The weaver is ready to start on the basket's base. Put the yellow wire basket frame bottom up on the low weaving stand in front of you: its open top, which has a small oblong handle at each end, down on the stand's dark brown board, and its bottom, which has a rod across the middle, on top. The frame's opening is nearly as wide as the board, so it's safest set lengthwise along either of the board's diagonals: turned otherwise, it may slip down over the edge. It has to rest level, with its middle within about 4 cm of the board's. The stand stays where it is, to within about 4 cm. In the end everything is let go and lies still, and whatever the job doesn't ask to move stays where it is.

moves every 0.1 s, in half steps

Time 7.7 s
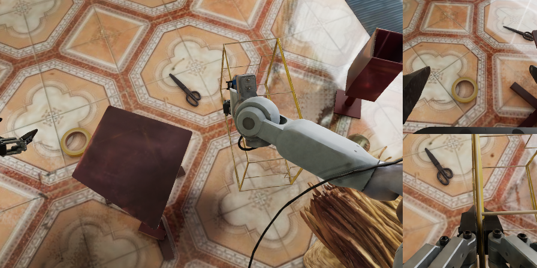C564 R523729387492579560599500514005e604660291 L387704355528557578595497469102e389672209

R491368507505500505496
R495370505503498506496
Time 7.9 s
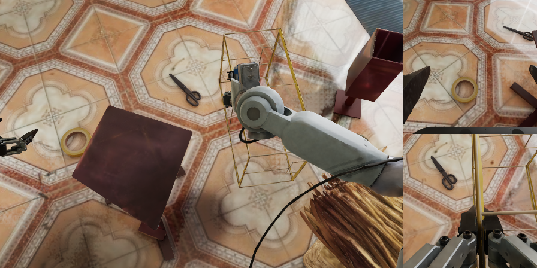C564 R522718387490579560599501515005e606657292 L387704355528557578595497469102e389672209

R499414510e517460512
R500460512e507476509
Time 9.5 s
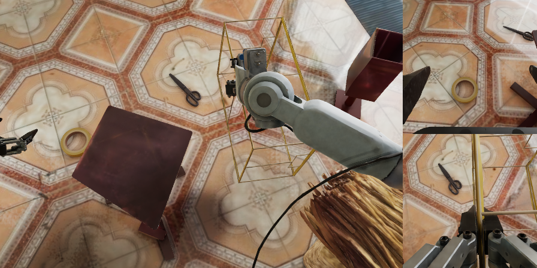C564 R523705387487579560599505515005e609651293 L387704355528557578595497469102e389672209

R507374505499498520496
R508376501499496526496e550438488
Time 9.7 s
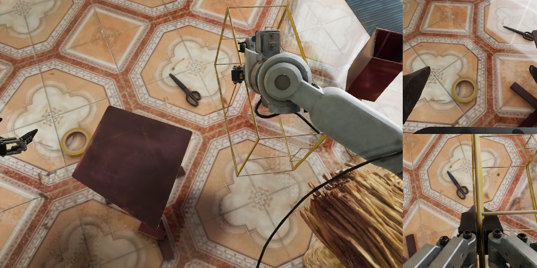C564 R523693387480578559598513516005e613646292 L387704355528557578595497469102e389672209

R511386493496496534496e558436475
R515388496495496536496
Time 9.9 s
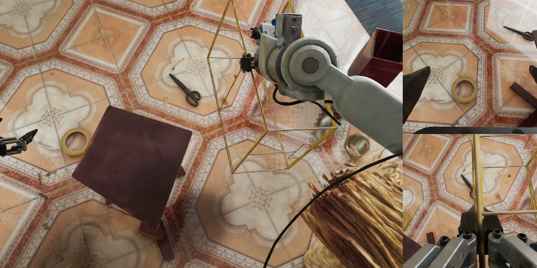C564 R524681387469576557595526517005e619640289 L387704355528557578595497469102e389672209

R513400494495494538496
R509408491495494538496
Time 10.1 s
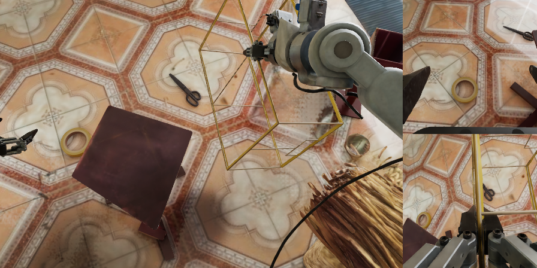C564 R525671386458572554590539519005e624637285 L387704355528557578595497469102e389672209

R508424489493496537496e539466465
R504432488491496537496e535466466
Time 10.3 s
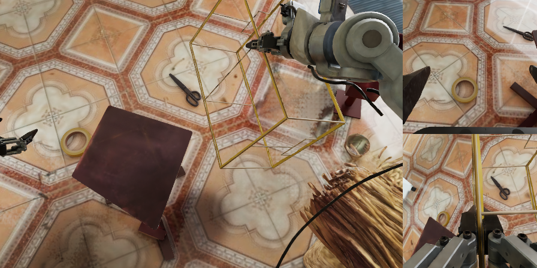C564 R526663384447567552584551519005e628634282 L387704355528557578595497469102e389672209

R500444488491496537496
R494454487491494539496
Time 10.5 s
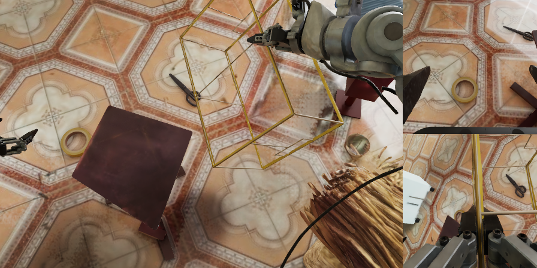C564 R525657383438561549576562519005e630632279 L387704355528557578595497469102e389672209

R488466482489494539496
R487476480487494539496
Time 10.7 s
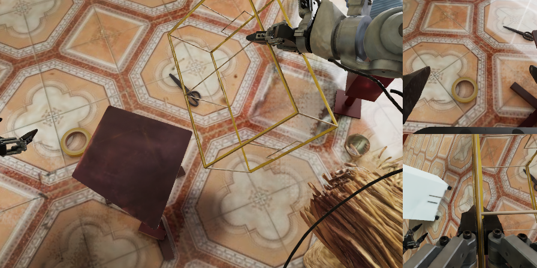C564 R524654381429554545567572519005e632633276 L387704355528557578595497469102e389672209

R481486477487494539496e515500476
R475492476487496539496e513500478
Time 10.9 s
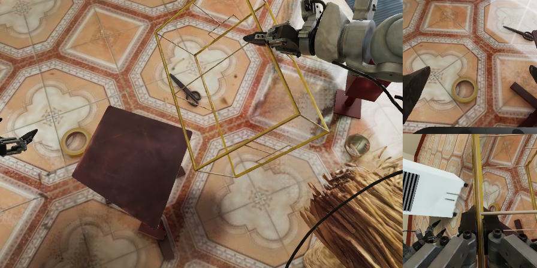C564 R521652378421546541556581517005e633633274 L387704355528557578595497469102e389672209

R469506474487496539496
R463510471487494541496
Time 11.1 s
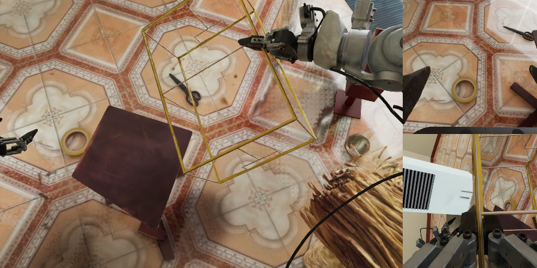C564 R518653376415536538545588515005e634635272 L387704355528557578595497469102e389672209

R460522468485494538496
R456524470485494538496
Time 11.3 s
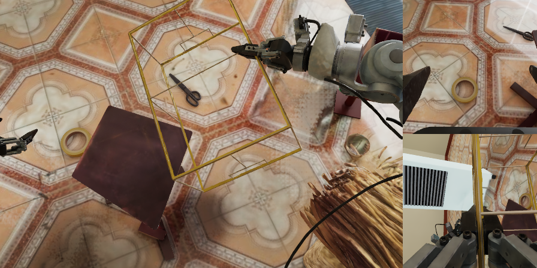C564 R514655373410527535533594512005e633638271 L387704355528557578595497469102e389672209

R450528467485494538496
R448534467483494536496
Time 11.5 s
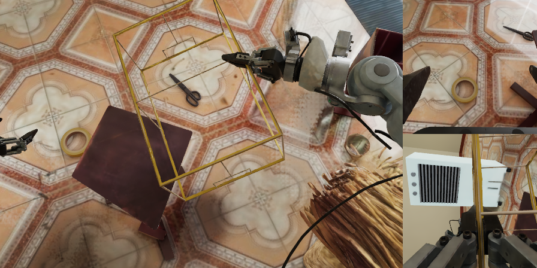C564 R509658370407517532521598508005e632642271 L387704355528557578595497469102e389672209

R448538469486494530496
R446534469489496525496
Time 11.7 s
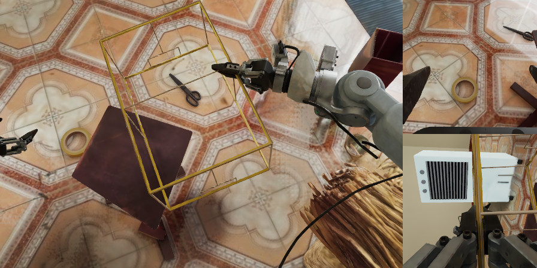C564 R504662367405510529512599504005e630647272 L387704355528557578595497469102e389672209

R446530469491498521496e483528508
R442526466492496517496e483526510
